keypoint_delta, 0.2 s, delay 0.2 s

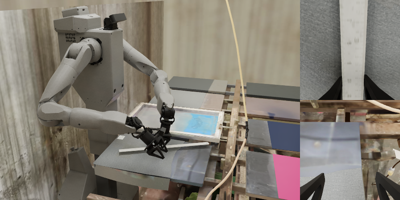R 71 758 1278, 73 65 -23, -30 0 -95, 70. L 70 843 1515, -17 99 -4, -17 1 98, 29. Camera 873, 0 34 94, 100 0 0

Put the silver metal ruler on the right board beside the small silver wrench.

R500500500501500504499500496 L500507500494500523503498473
